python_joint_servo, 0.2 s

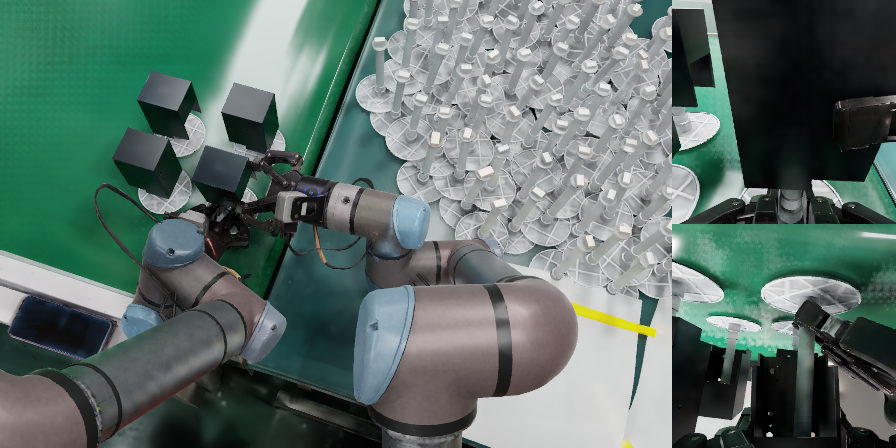R joints 100 -38 98 -212 -23 -31, 600 180 131, 19 97 -17, -98 18 -11, 63. L joints 59 -68 120 -21 72 -10, 597 203 38, 86 -15 -49, -17 -98 0, 21. Camera 154 -44 1099, 38 5 -93, 13 -99 0
right.servo_j([1.742, -0.661, 1.702, -3.706, -0.405, -0.539])
right.gripper.move(0.063)
left.servo_j([1.038, -1.193, 2.091, -0.363, 1.263, -0.169])
left.gripper.move(0.021)

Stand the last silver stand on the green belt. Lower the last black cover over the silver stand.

right.servo_j([1.739, -0.641, 1.695, -3.718, -0.402, -0.541])
right.gripper.move(0.024)
left.gripper.move(0.000)
